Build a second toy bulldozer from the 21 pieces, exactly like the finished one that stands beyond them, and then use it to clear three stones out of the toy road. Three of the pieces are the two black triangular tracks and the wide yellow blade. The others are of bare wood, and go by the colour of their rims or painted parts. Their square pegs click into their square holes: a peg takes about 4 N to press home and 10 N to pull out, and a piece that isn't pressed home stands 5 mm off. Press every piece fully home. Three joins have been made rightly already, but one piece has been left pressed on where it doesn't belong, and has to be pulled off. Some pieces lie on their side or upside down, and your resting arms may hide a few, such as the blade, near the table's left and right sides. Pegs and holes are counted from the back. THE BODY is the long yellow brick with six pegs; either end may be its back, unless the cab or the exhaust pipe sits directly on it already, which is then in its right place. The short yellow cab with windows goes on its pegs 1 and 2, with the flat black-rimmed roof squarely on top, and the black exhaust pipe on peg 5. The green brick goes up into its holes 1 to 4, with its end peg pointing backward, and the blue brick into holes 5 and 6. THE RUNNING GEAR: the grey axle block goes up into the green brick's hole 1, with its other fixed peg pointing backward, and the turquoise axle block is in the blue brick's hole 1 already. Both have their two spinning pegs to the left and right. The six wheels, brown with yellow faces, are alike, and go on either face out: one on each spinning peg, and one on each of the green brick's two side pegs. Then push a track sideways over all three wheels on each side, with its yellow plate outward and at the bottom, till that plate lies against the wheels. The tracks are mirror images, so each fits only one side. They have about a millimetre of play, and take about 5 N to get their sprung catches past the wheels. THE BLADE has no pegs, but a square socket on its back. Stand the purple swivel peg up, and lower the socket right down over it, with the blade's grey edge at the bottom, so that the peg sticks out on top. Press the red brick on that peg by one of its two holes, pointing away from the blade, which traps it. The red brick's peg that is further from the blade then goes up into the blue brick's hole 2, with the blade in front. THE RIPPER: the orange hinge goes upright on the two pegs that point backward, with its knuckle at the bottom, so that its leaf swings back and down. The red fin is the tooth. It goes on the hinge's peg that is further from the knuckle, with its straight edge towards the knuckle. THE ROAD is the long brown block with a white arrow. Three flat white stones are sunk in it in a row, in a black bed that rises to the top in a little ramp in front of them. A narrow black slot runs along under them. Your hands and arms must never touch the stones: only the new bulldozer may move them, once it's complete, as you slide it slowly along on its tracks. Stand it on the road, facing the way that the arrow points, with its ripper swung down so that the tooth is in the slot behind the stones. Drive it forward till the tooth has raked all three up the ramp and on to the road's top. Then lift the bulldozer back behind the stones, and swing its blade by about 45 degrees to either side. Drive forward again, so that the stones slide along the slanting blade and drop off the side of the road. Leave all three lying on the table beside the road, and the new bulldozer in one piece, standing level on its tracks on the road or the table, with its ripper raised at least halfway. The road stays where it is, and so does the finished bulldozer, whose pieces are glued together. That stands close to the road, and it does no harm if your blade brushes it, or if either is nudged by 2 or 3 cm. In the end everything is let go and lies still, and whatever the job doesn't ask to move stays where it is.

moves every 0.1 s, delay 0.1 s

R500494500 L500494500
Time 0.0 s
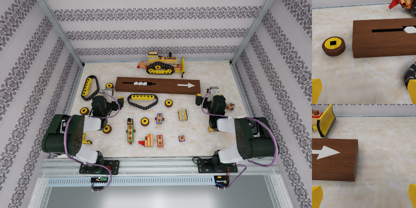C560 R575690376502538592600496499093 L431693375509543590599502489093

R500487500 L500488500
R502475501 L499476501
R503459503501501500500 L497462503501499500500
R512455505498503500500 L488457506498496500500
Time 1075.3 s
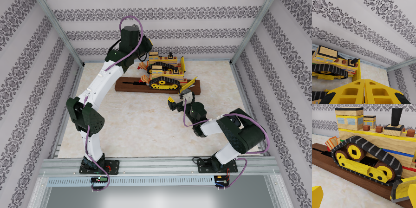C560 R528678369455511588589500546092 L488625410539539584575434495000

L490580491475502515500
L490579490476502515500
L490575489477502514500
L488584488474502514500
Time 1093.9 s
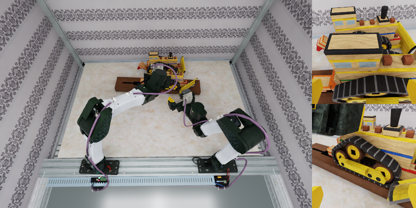C560 R528678369454511588589500546093 L500665394511545589599500488092

L493483506503496499500
L493483506503496499500
L493483506502496500500
L493483506502496500500
L492486504502497500500
L491493502500497501500
L490495502500497502500
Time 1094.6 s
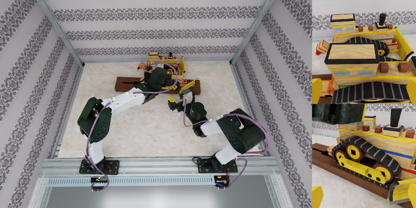C560 R528678369454511588589500546093 L500662395511543590599499488092

L491495501500497502500
L491495501500497502500
L491495501500497502500
L491495501500497502500
L491495501500497501500
L492495501500497501500
L493496500
L495496499
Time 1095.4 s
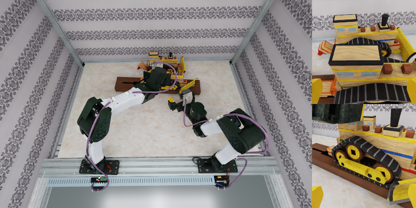C560 R528678369454511588589500546093 L499662396510543590599499489092

L495496499
L495496499
L495496499
L495496499
L496497509501499501500
L498498518
L499499517
L502506518
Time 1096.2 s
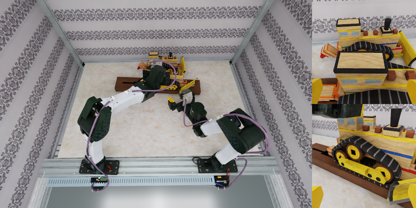C560 R528678369454511588589500546093 L498661399509541591600499491092

L504513514
L505512514
L505511513
L506508512500503499500
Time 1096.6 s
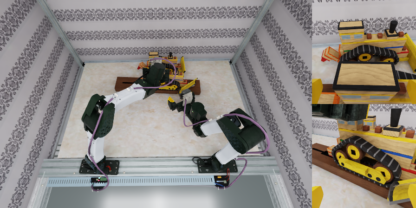C560 R528678369454511588589500546093 L497663404506542591600501493092

L507506511500503499500
L508506510500504498500
L509504510501504498500
L509502507501504498500
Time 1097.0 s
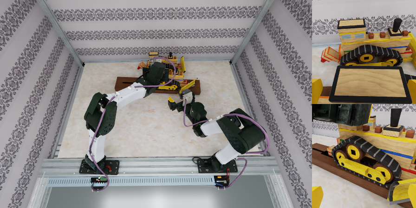C560 R528678369454511588589500546093 L497665407506543590600502493092

L509500505501503498500
L507499502501502498500
L504500501500501498500
L504501500
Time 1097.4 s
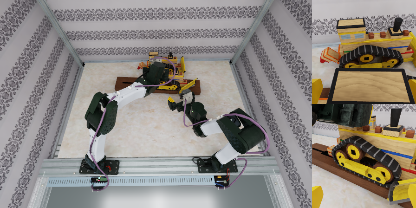C560 R528678369454511588589500546093 L497666407506542590600502493092

L504501500
L504501500
L504501500
L504501500
L504501500
L504501500
L504501500
L504501500
L504501500
L503501501
L502501501
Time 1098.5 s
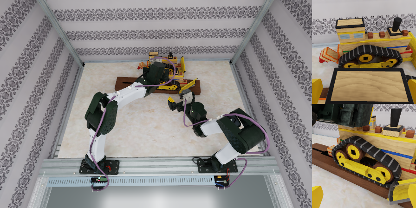C560 R528678369454511588589500546093 L497666407507543590600501492092

L502500501
hold
hold
hold
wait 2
